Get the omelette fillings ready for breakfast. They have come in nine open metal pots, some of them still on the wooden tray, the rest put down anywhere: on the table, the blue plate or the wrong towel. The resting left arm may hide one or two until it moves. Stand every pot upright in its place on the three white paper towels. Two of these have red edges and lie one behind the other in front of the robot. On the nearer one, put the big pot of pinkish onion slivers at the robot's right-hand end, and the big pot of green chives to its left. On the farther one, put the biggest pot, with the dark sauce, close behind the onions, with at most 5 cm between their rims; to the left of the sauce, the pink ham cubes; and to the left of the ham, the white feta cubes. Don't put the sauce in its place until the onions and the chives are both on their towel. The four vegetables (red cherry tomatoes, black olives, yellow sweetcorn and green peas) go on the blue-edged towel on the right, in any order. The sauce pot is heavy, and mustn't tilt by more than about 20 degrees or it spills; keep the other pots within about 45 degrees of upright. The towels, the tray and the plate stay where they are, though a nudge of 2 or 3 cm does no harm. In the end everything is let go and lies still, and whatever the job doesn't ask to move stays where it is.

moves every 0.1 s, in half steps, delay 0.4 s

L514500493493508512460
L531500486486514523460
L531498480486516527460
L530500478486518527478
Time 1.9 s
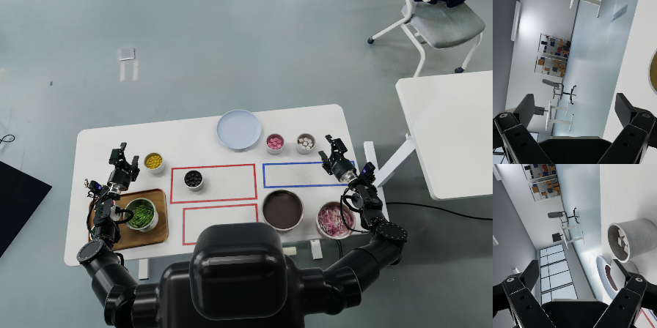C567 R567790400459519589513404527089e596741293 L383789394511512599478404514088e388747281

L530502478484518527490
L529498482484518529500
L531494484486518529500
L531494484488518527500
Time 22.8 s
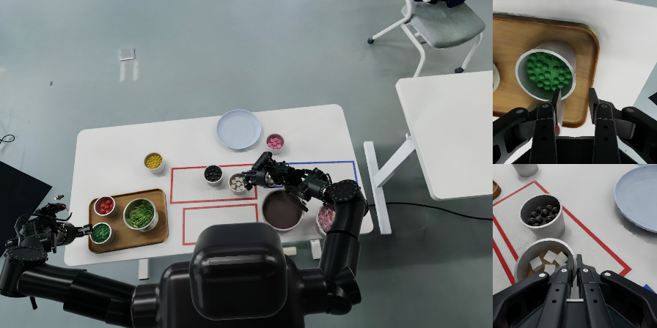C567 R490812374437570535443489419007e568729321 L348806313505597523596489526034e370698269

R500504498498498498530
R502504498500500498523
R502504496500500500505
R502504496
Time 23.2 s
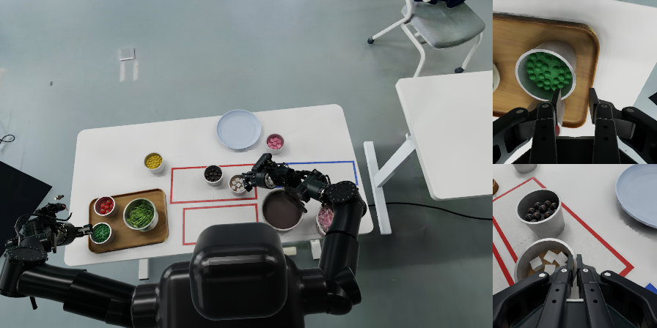C567 R489814374437570535443489419010e567730321 L348806313505597523596489526034e370698269

R504504498
R502504500
hold
hold
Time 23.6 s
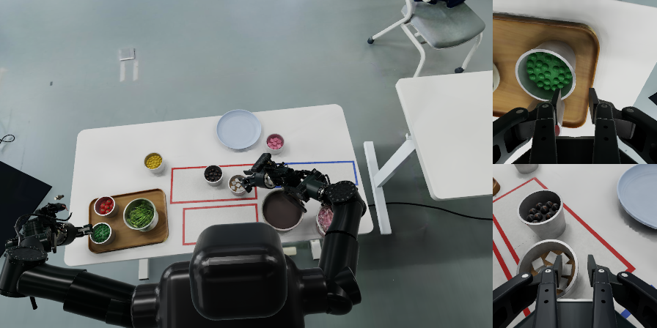C567 R489814374437570534443489418035e567730321 L348806313505597523596489526034e370698269

hold
hold
R500480500
R502462502
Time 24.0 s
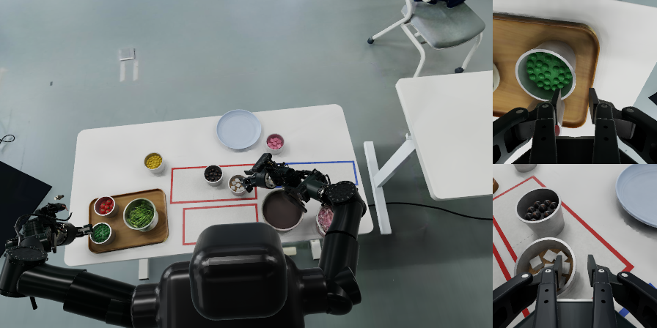C567 R490814374437570534443489419035e567730321 L348806313505597523596489526034e370698269

R491446517502508500500
R480442523502512500500
R454456523500518500500
R442474528500526500500
R433490518500522502500
R443498514500518502500
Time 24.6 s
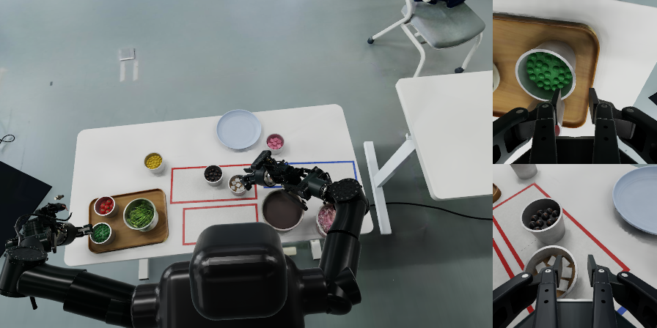C567 R488808375439570536441489420035e568726321 L348806313505597523596489526034e370698269

R455502511500516500500
R472502504500508500500
R478502505500506502500
R481504511500510500500
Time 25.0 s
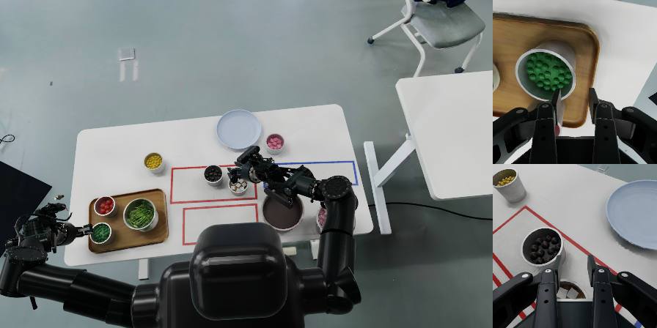C567 R478803380445570545428489431035e560727323 L348806313505597523596489526034e370698269

R480504507500510500500
R480504505500506502500
R484504505500506502500
R486502505500506500500
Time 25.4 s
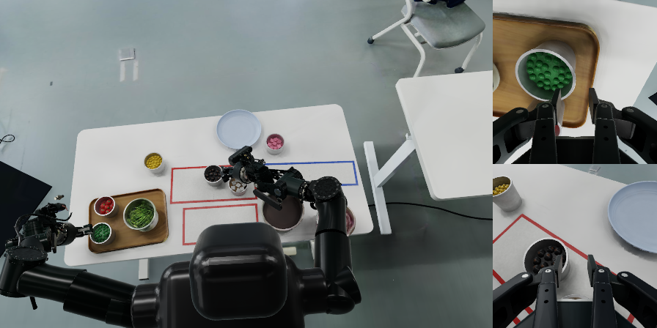C567 R473804382450571550423489437035e553729324 L348806313505597523596489526034e370698269

R486502505500506500500
R486502507500506500500
R492502503
hold
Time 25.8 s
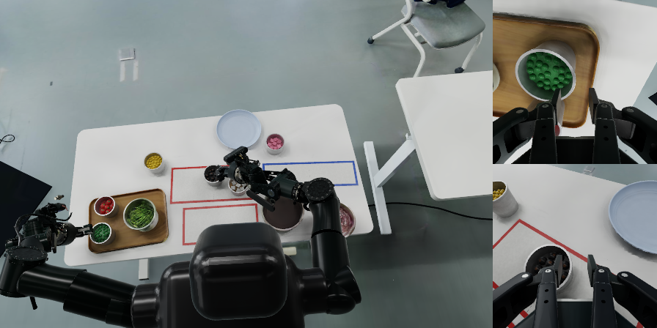C567 R470805383451570552421489440035e550731323 L348806313505597523596489526034e370698269

hold
hold
hold
R498516500 L502518500
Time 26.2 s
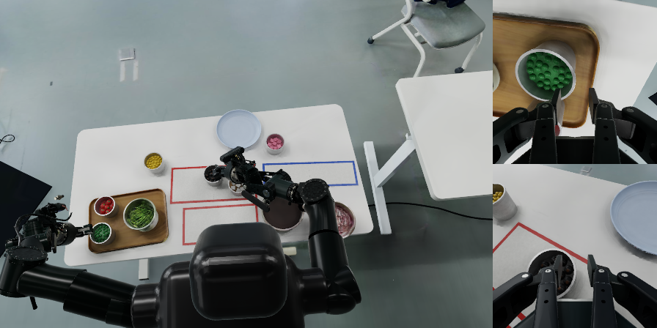C567 R468806383453571553419489442035e546732323 L348806313505597523596489526034e370698269

R496536498 L504536500
R496542494 L506542496
R494536494 L506538496
R496526498 L504526498
R496520498 L504520498
R498510498500500500465 L502510500500500498465
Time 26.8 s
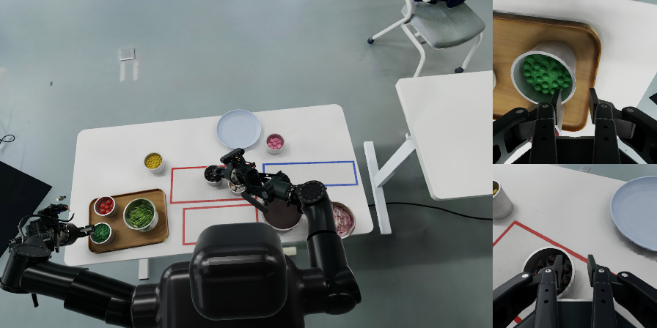C567 R467810383453570553419489443035e545734322 L348810314505597523596489526034e370700271

R498502498500500500465 L502504500500502498465
R500500500502500500478 L498500500500500500477
R500500500502500500494 L498500500500500502494
R500500500500500500494 L500500498500500502494
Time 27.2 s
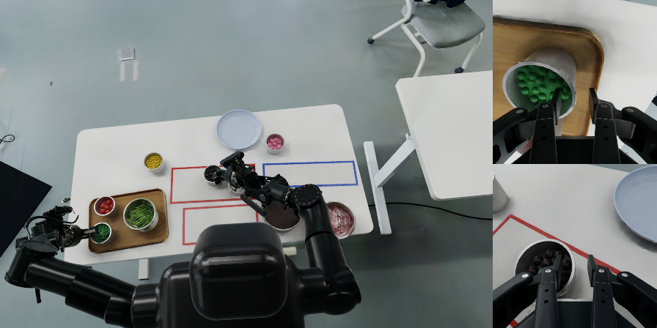C567 R467814383453571553419489443029e543737321 L349815314505597523596489526028e370703274

R500500500500500500494 L500500498500500500494
R500488500 L498488500
R500476500 L498476500
R500460504 L498460504e492476467
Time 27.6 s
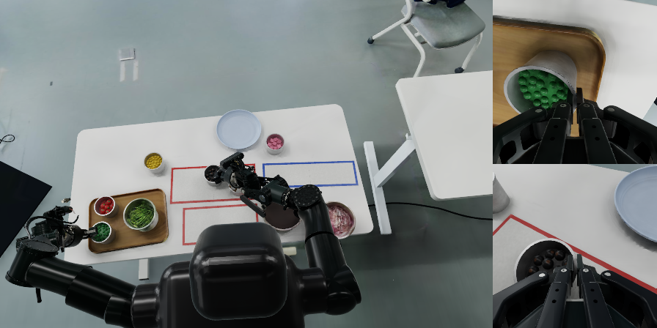C567 R467815383453570554419489443007e543737321 L349815314506597523596488526006e371704274

R500452506 L498454504e493474461
R500468506 L498470506
R500484506 L498486506
R500496502 L500496504
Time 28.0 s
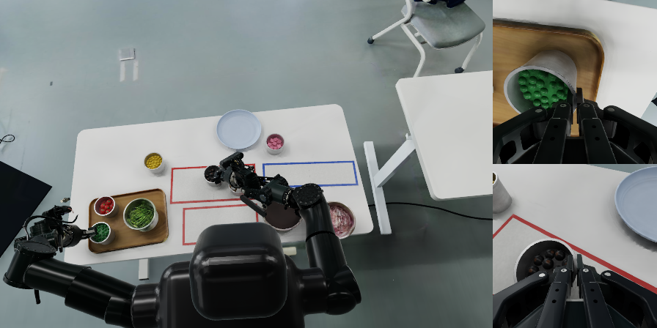C567 R467811382453571553419489443007e544736322 L349811313506598521596489525006e370702272

R500496502
R500496502
R500496504
R500496504
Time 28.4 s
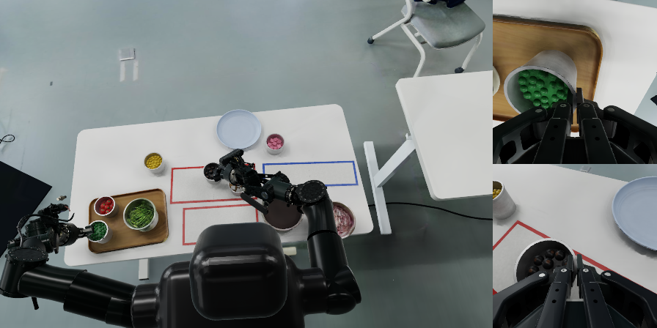C567 R467808382453570553419489443007e545733323 L349808313506597522596488526006e369699268

R498496502
hold
hold
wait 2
R506488500 L510482503
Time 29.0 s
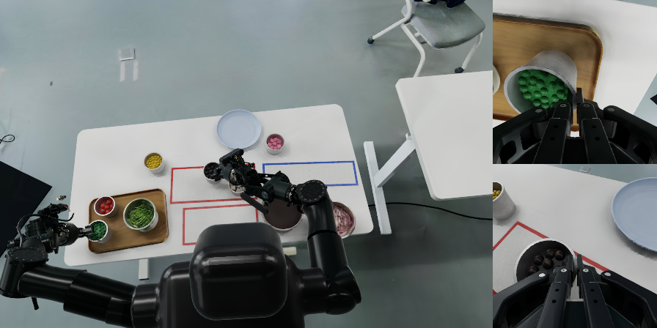C567 R467807383453570554419489443007e546733323 L349807313506597523596488526006e369699268

R512474501 L520466505
R522462503 L527450510
R526456504 L529440512502502500494
R530456504500502500494 L533434516
R534456506 L533434516
R546468505500504498494 L543446519504502500494
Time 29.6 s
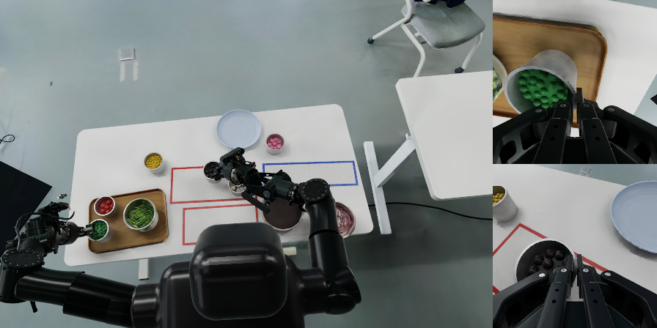C567 R468803382453570553419489443007e549730324 L352802314506597522596489526006e369696264

R556480506 L551456519502504500494
R558494504 L563474520
R560498506500504500494 L565490522502504500494
R560502504 L569498519500506500494
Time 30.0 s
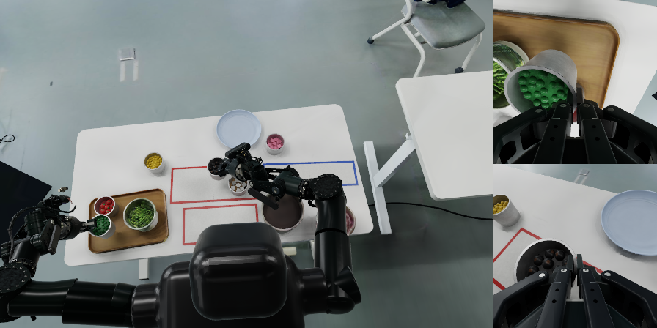C567 R474795383453570554418489444007e555725324 L358791315506597522596489525006e369693256

R560504502500504500494 L569500519500506500494
R562504504 L569500521500506502494
R560504504500504500494 L569500519500506502494
R562504504 L571500519500506500494
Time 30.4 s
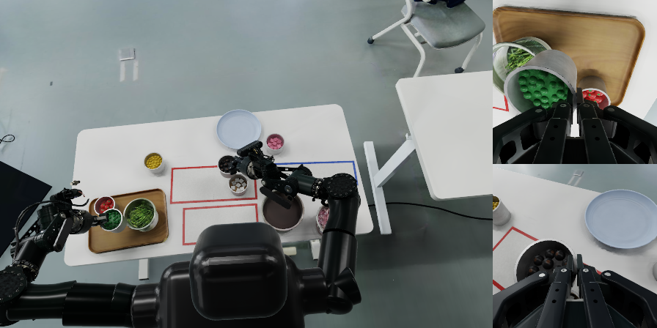C567 R486793383455570555417489446007e565722323 L372787320507597522596488524006e369692256

R560504500498504498494 L569500519
R562502502 L569500519500506502494
R558502502500504500494 L569500519500508502494
R560506502 L571500517498508502494
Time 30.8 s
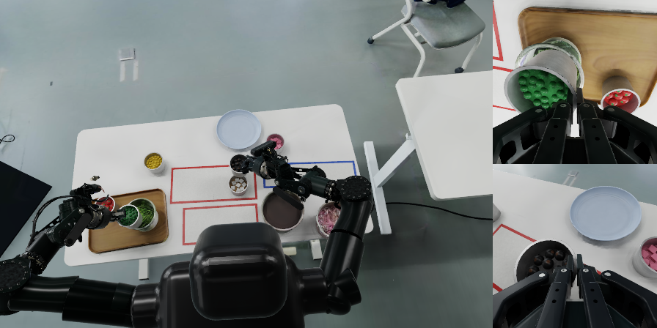C567 R495793384455570556416489447007e572721321 L385787323507597523597488522006e370690261

R560506500500504500494 L569502517498506502494
R562508500 L569502517500506502494
R560512500498504498494 L569502517500506502494
R560518502 L569508515498506502494e548478565
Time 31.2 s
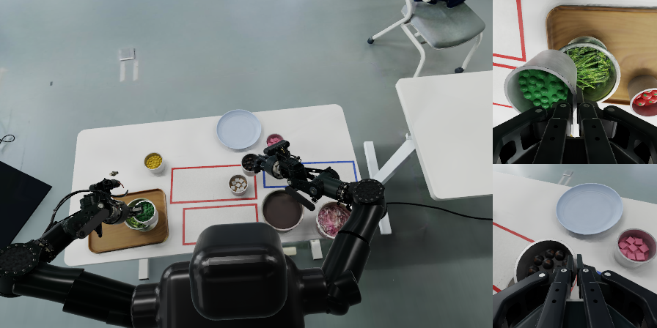C567 R508793385457570557415489449007e581719317 L400787328508597523597488519006e374688271

R558520502500504498494 L567516516498506502494e556480568
R560522500 L563522518500508502494
R558522500498504500494 L563528516500506502494
R558522502 L563534510
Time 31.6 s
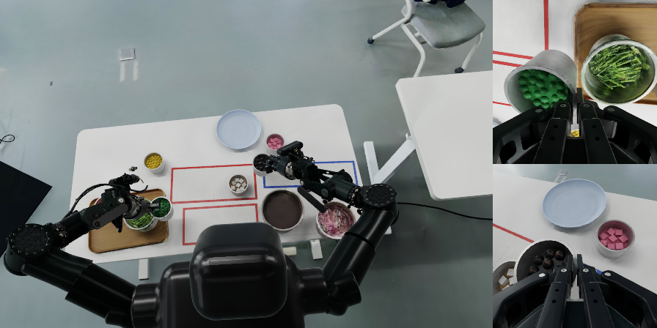C567 R519795385458570558413489451007e587718313 L414787331508597522598487518006e380686282

R558522502 L563534510498506502494e564506558
R558522500500504498494 L563534510498506502494e569506555
R560522500 L561532514500506502494
R558522500498504500494 L563534514500506500494
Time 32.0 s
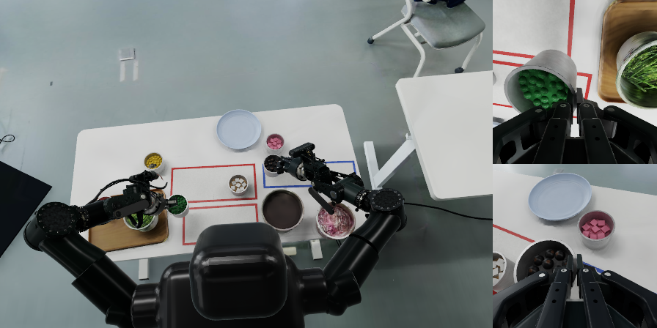C567 R529798386459570559412489453007e591718310 L427792335508597523598488515006e390685294

R560522500 L563536512
R558522500500504498494 L563534512498504502494e570520537
R558524500 L563534510498506502494e574520533
R550528497498504500494 L561532512500508502494
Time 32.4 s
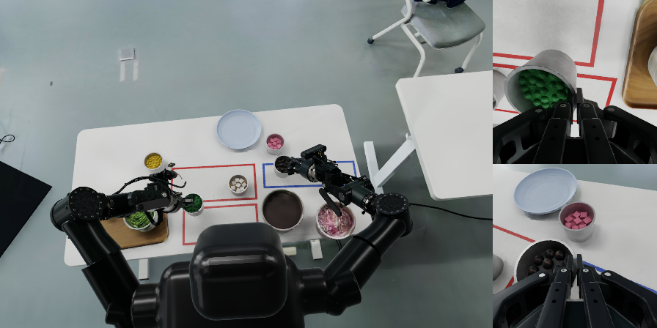C567 R540802386461570560412489455007e594719307 L440798339509597523598488513006e402688304

R542530499 L557532512
R526524496 L538524505
R512522497 L526526502
R504522496 L520530501e532520508
